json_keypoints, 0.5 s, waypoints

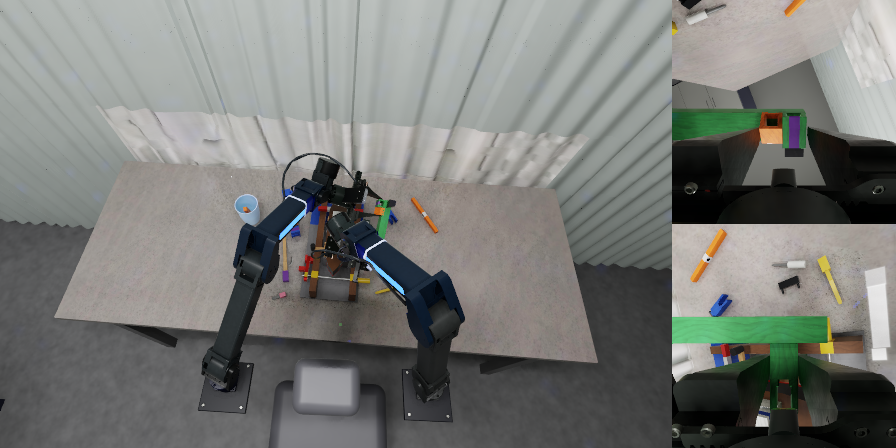R 343 -97 210, 32 -23 -92, -91 18 -36, 24. L 473 -121 260, -6 -94 -34, 91 -19 36, 49. Camera -82 -27 1173, 47 2 -88, 4 -100 0
{"right": {"points": [304.5, -69.7, 320.5, 363.0, -101.0, 218.1, 322.9, -92.9, 202.1]}, "left": {"points": [480.2, -8.4, 300.8, 503.9, -127.7, 272.7, 441.2, -114.5, 247.9]}}

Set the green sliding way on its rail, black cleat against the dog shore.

{"right": {"points": [304.7, -70.2, 320.6, 352.3, -99.2, 213.9, 334.1, -95.5, 206.6]}, "left": {"points": [480.7, -11.6, 299.6, 487.3, -126.6, 263.3, 462.4, -121.7, 253.4]}}
